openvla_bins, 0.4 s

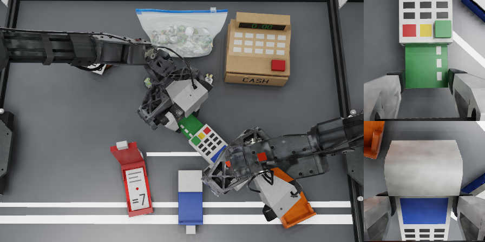R 100 91 783, -10 16 98, -72 67 -18, 55. L 10 0 807, 38 59 71, -72 67 -18, 45. Camera 826, -1 -28 -96

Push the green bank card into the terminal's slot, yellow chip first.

129 128 129 128 129 126 56 133 133 127 128 128 128 0
